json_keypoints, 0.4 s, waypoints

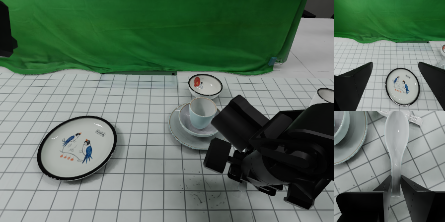R 261 -154 39, 30 -15 -94, -43 -90 1, 13. L 356 303 287, 77 1 -64, 1 -100 1, 84. Camera 96 35 426, 68 -4 -74, -2 -100 3
{"right": {"points": [225.1, -136.1, 152.3, 268.4, -139.7, 39.3, 254.2, -169.1, 39.5]}, "left": {"points": [263.7, 302.5, 363.6, 357.0, 251.1, 287.8, 355.6, 355.2, 286.8]}}

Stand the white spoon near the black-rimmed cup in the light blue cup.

{"right": {"points": [224.8, -137.7, 174.5, 265.6, -145.4, 61.5, 257.0, -163.4, 61.3]}, "left": {"points": [263.4, 302.5, 363.8, 357.0, 250.9, 288.3, 355.5, 355.1, 287.2]}}
